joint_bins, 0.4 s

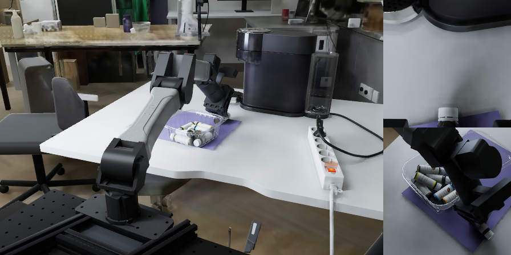R joints 10 164 146 -28 14 13, 660 82 16, 71 -12 -69, -16 -99 1, 20. Camera -466 -406 500, 81 44 -39, 48 -88 0

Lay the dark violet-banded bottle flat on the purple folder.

128 129 129 127 128 128 24
